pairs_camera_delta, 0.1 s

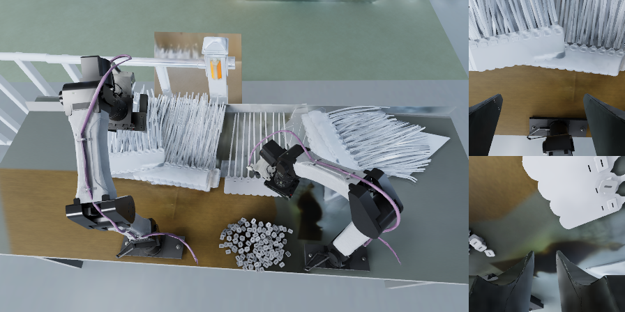R 188 140 966, -2 47 88, 53 -74 41, 24. L -307 -83 794, 0 1 100, 100 4 0, 87. Camera 969, 1 -49 -87

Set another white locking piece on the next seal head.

R: position x=-5 y=+66 z=-37 rotation rx=+2.2 ry=-4.7 rz=+1.0 grip=-1 | L: position x=+0 y=+0 z=+0
